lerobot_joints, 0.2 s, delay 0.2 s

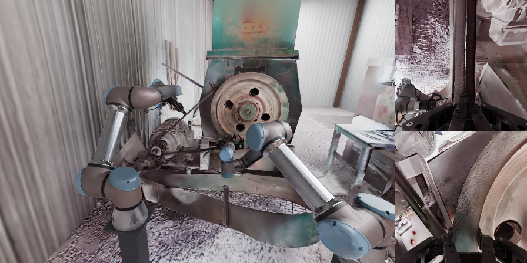R joints 127 -26 76 -224 -134 117, 696 20 648, 99 -12 -8, 3 -38 92, 43. L joints 90 -50 51 -98 -132 89, 784 398 808, 7 -68 -73, 100 1 8, 0. Camera -612 29 1160, 93 18 -33, 19 -98 0
{"right_j1.pos": 127.3, "right_j2.pos": -26.2, "right_j3.pos": 75.6, "right_j4.pos": -223.6, "right_j5.pos": -133.7, "right_j6.pos": 116.8, "right_grip.pos": 49, "left_j1.pos": 89.7, "left_j2.pos": -50.1, "left_j3.pos": 51.4, "left_j4.pos": -97.5, "left_j5.pos": -132.2, "left_j6.pos": 88.9, "left_grip.pos": 0}

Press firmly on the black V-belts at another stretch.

{"right_j1.pos": 127.4, "right_j2.pos": -26.3, "right_j3.pos": 75.7, "right_j4.pos": -223.3, "right_j5.pos": -133.5, "right_j6.pos": 116.8, "right_grip.pos": 5, "left_j1.pos": 89.3, "left_j2.pos": -49.7, "left_j3.pos": 51.5, "left_j4.pos": -97.2, "left_j5.pos": -132.1, "left_j6.pos": 88.9, "left_grip.pos": 0}
